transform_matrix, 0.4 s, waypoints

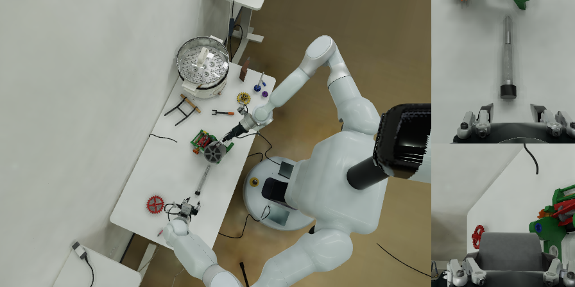R 489 -27 182, 55 66 -51, -13 -53 -84, 78. L 493 274 76, 0 -46 -89, -100 1 0, 51. Camera 390 213 1336, 9 -21 -97, -93 -37 0
right matrix: 0.822 -0.134 0.553 0.489 -0.531 -0.530 0.661 -0.027 0.205 -0.838 -0.506 0.182; gripper: 0.078
left matrix: -0.009 -1.000 -0.004 0.493 -0.890 0.010 -0.457 0.274 0.457 -0.001 -0.890 0.076; gripper: 0.051

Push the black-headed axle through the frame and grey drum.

right matrix: 0.822 -0.134 0.554 0.489 -0.532 -0.530 0.661 -0.027 0.205 -0.837 -0.507 0.182; gripper: 0.037
left matrix: -0.010 -1.000 -0.006 0.493 -0.890 0.012 -0.457 0.269 0.457 0.001 -0.890 0.057
